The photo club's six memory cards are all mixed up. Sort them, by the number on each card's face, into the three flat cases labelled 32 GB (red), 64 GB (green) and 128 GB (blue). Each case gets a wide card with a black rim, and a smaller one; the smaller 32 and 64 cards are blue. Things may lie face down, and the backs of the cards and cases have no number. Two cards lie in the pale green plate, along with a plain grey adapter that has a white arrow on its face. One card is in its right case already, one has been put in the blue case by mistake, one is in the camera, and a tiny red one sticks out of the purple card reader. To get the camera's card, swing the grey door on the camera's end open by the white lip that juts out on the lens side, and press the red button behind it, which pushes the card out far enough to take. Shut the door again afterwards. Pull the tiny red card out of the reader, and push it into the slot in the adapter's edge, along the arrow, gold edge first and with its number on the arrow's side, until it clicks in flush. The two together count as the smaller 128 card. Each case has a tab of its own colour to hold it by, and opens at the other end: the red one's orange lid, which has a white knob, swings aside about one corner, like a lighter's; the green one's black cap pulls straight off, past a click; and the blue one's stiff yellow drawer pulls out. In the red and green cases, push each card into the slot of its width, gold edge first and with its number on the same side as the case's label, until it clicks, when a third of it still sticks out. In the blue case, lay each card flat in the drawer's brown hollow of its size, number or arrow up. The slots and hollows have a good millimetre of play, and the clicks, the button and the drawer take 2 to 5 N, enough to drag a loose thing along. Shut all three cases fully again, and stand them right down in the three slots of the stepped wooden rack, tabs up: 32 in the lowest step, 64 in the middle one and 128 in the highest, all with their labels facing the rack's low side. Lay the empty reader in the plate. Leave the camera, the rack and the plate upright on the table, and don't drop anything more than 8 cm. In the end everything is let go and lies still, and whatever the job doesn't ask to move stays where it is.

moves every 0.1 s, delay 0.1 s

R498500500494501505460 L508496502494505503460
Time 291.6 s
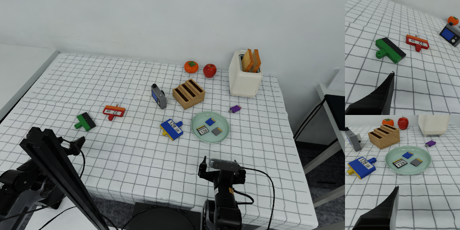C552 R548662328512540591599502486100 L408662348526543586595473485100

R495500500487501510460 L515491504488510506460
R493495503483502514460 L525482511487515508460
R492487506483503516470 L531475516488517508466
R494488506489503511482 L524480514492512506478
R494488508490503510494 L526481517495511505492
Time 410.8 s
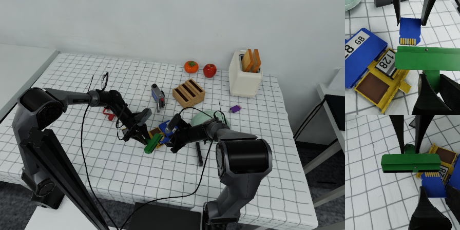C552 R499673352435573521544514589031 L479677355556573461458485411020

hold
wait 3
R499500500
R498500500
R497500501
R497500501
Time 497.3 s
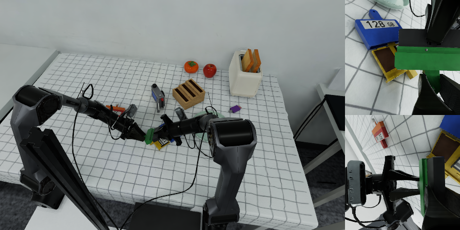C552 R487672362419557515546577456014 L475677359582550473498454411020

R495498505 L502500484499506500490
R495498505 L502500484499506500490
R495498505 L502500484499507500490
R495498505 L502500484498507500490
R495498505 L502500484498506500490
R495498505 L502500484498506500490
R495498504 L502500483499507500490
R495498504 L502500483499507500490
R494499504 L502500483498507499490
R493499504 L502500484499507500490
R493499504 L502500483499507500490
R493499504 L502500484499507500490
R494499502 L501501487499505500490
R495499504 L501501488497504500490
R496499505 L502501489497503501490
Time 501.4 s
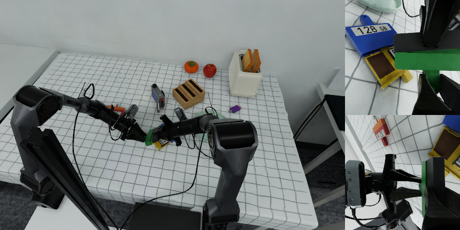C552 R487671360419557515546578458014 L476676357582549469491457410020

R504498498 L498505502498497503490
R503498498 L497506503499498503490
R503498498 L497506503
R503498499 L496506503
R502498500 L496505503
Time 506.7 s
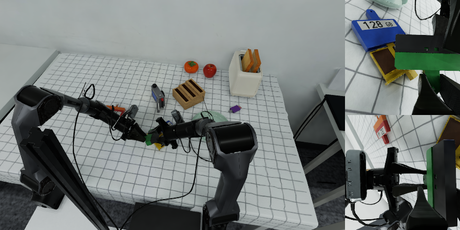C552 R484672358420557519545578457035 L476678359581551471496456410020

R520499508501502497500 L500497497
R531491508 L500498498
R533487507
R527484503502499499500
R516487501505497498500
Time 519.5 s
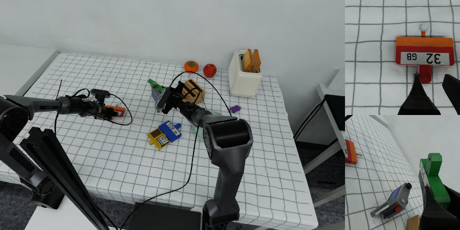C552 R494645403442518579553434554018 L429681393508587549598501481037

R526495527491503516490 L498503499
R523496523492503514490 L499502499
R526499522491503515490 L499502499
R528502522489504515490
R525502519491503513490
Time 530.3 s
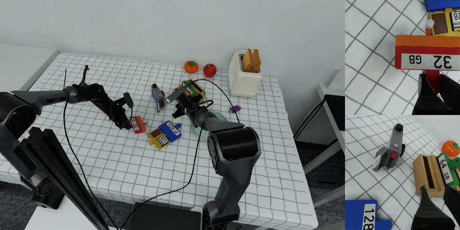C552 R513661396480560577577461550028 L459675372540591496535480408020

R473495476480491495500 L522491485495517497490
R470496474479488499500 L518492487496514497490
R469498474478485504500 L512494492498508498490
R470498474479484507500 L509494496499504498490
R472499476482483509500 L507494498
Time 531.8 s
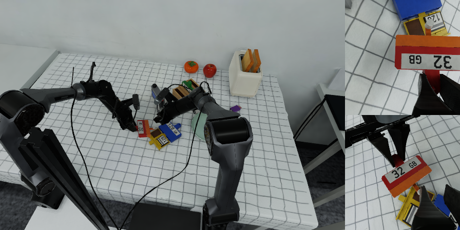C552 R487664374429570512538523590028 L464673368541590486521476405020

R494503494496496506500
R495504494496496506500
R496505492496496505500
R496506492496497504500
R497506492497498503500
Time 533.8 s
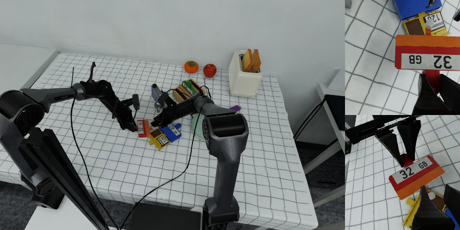C552 R484669371423563505531531590028 L464673368541590486521476405020

R498509500500501504500
R498508501501501503500
R497509501
R498507501
R498507502
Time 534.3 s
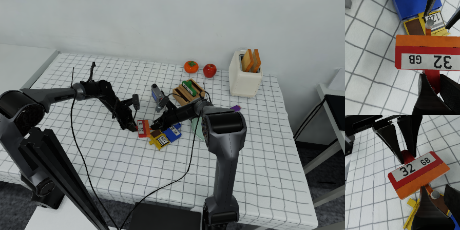C552 R483672371421561504530533590028 L464673368541590486521476405020

R498508502
R497509502
R497507502
R497504501
R497503501
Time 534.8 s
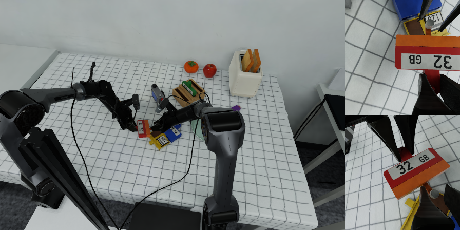C552 R483674371420560505531533589028 L464673368541590486521476405020

R497502501
R498502501
R498502500
R497501500
R498501500
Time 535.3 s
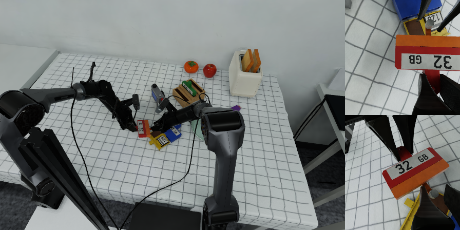C552 R483675372421560506531532589028 L464673368541590486521476405020

hold
R499500500500500501472
R499500500500500501472
R500500500500500500486
R500500500500500500489
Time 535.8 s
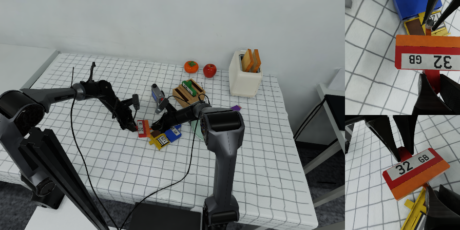C552 R483675371420560506531532590011 L464673368541590486521476405020

R500500501500500500489
R500500501500500500489
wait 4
R505500497
R509500494500502500490
R514500488500503500490
R520499483499505499490
R521497480499506499490 L500499503
R519496477499506498490 L500499504
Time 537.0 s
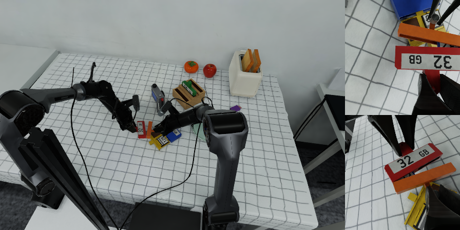C552 R487675367421560509535533588011 L464673367540590485520475405020

R515494474499506498490 L500499504
R511493471499506498490 L501499503
R505491470500506499490 L501499502
R501490469500506499490
R496490470500506499490
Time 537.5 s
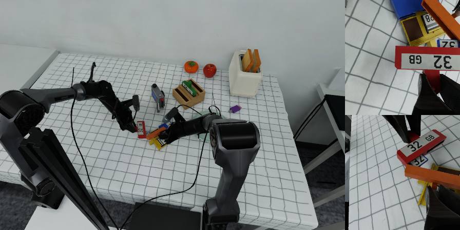C552 R492672357424563516544533584011 L464673367540590485520475405020

R491489471499505499490
R486489473499505499490
R481489474499505499490
R479490478499505499490
R480491483499504499490 L502500499
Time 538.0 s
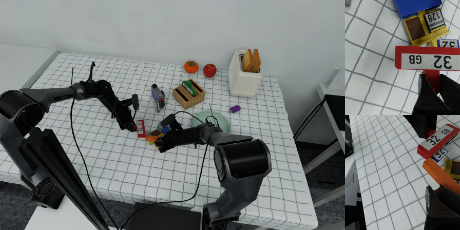C552 R486668347427565522552532579011 L463673368540590486521476405020

R484493488499504499490 L503500498
R491496493499503499490 L502500497
R493497495499504500490 L502501497
R493498497499503500490 L501501497
R492498497499504500490 L501501498
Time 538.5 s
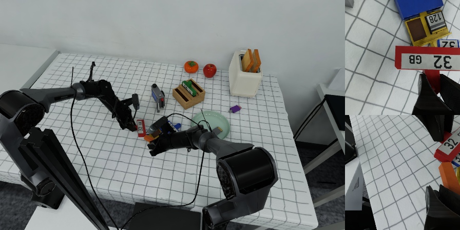C552 R481667344428566523554531578011 L464673368541590487521476405020

R492498497499504500490
R493498498499504499490
R496498499499504499490
R497498500499503500490
R497498500
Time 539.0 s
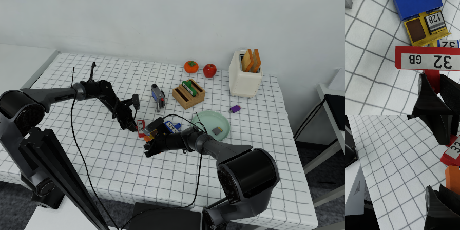C552 R478666343430567525556531577011 L464673368541590486521476405020

R498498500
R499498501
hold
hold
hold
hold
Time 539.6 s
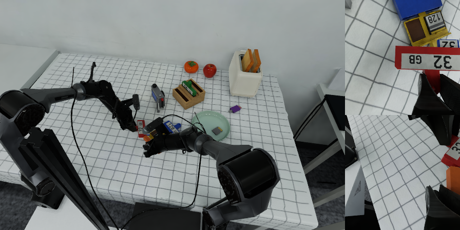C552 R478666343430567525557531576011 L464673368541590486521476405020

R500499501500502500518
R500499501500501500518
R500499501500501500514
L498500500
L497501501
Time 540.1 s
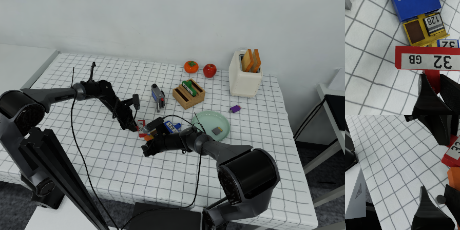C552 R478666343430567526559533574028 L465672368542590486521475405020

L497501500
R502488499 L498500500
R505476498 L498500500
R506473498501499499490 L498500500
R507477498500499499490 L498501501
R510487503500502498494
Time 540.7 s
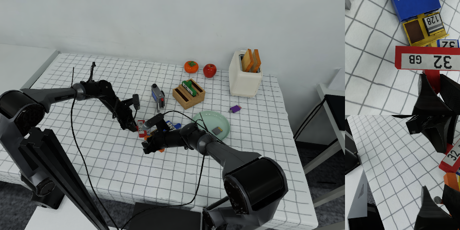C552 R479659344430566527558530575019 L464672368541590486521475405020

R512494509501505497500
R519498518504509495500
R525498527506513493500
R531498535508516492500
R533497538508518492500
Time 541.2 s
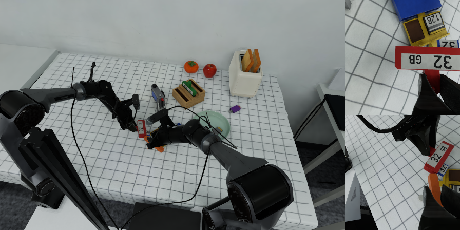C552 R486657350438569538568523569018 L464673368541590486521476405020

R527498530507514493500
R527500530507514493500
R528503533507514492500
R527503532506514493500
R526509534506514492500
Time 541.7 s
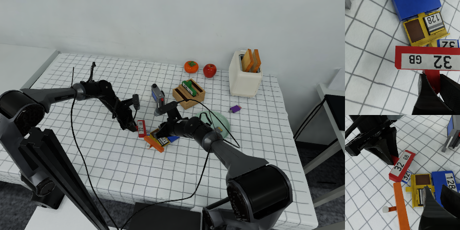C552 R496657363454569555582509556018 L464673368541590486521476405020

R526513536505513492500
R527516539506513492500
R520512528504509494500
R517511530506509495500
R516511534508508495500
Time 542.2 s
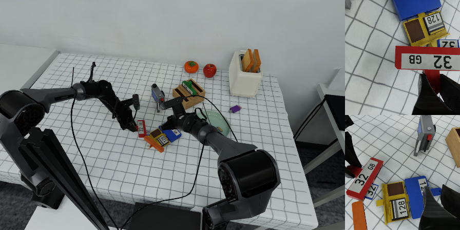C552 R504662375469569566590498544018 L464673368541590486521476405020

R519513542511510495500
R515509532509507497500
R508509533511504500500
R502510537512501502500
R500511541514501503500
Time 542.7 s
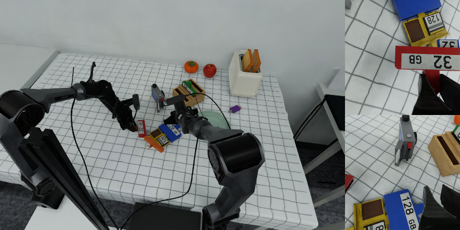C552 R508667390478560577593489535018 L464673368541590486521476405020

R490514539514497507500
R481515535514493511500
R482512524511493510500
R480512517508492510500
R481512513505492509500
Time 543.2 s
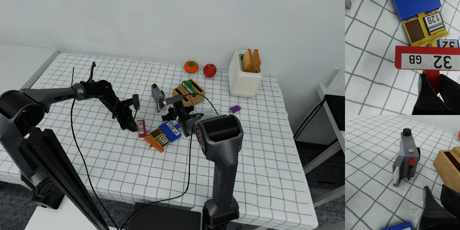C552 R503673401468546583592494539018 L464673368541590486521476405020

R482512511503493509500
R485511510502495506500
R489509510501497504500
R492508510
R493508508
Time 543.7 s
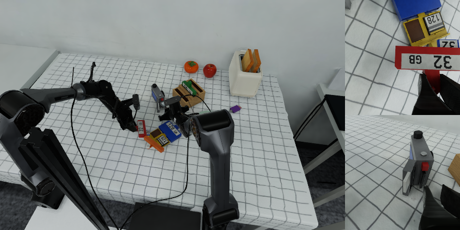C552 R497677405460541582590500544018 L464673368541590486521476405020

R493507507
R494506505
R495506505
R494507505
R495506505
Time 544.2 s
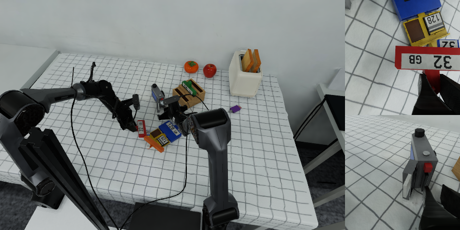C552 R496679407460541582590500544018 L464673368541590486521476405020

R496503503
R498502501
R498502500
R499502501
R499502501
hold
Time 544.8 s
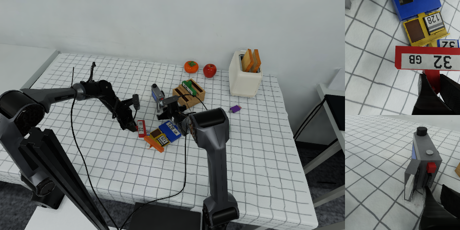C552 R495680408459541582589500545018 L464673368541590486521476405020

hold
hold
hold
R498501501
R496503502501500501500
R494504503
